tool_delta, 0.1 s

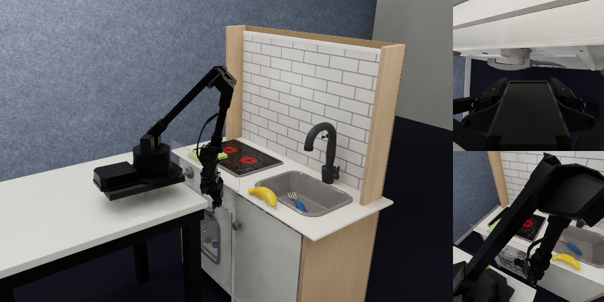R -46 609 1127, -4 80 60, 57 51 -64, 55. Camera 563, 0 37 93, 100 0 0

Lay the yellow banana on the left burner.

R496506491480490479501
